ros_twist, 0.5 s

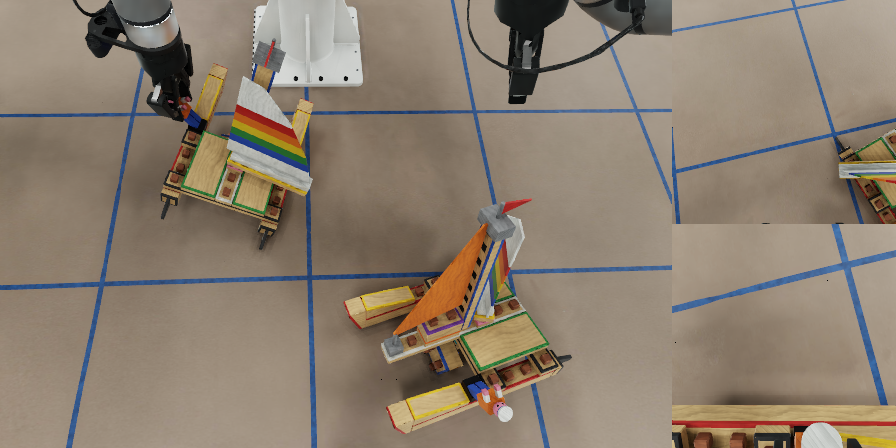R 306 -240 155, -1 -4 -100, -97 25 0, 46. L 459 276 379, 7 29 -96, 97 -25 0, 46. Camera 851 -9 816, -41 6 -91, 5 100 5

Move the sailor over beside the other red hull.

right_twist: {linear: {x: 0.000, y: 0.004, z: 0.110}, angular: {x: 0.00, y: 0.00, z: 0.00}}
right_gripper: {position: 0.045}
left_twist: {linear: {x: 0.000, y: 0.000, z: 0.000}, angular: {x: 0.00, y: 0.00, z: 0.00}}
left_gripper: {position: 0.046}
